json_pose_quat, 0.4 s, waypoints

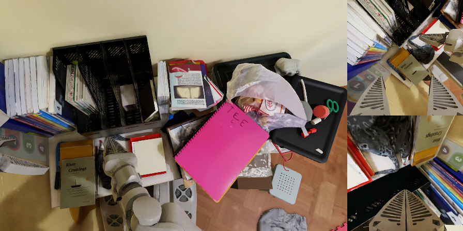R 430 102 122, 69 44 -57, -12 85 51, 0. L 365 264 303, 2 -7 -100, -62 -79 4, 119. Camera 298 -104 832, 30 -5 -95, -4 -100 3
{"right": {"position": [0.430, 0.102, 0.122], "rotation": [0.375, 0.045, 0.886, 0.269], "gripper": 0.000}, "left": {"position": [0.365, 0.264, 0.303], "rotation": [0.028, 0.945, -0.325, 0.020], "gripper": 0.119}}

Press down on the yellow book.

{"right": {"position": [0.428, 0.177, 0.078], "rotation": [0.172, 0.049, 0.913, 0.367]}}
